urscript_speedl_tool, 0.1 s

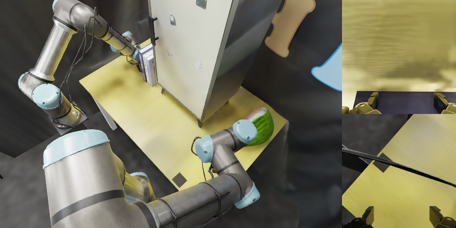R 181 848 271, -17 99 2, 12 0 99, 88. L -144 1051 978, 56 56 -62, 74 0 67, 88. Camera 1064, 0 86 51, 100 0 0

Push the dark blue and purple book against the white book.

speedl(in_tool([0.000, 0.000, 0.000, 0.00, 0.00, 0.00]), a=5) # right
rq_move(1) # right
speedl(in_tool([-0.037, 0.001, 0.055, 0.00, 0.00, 0.00]), a=5) # left
rq_move(0) # left
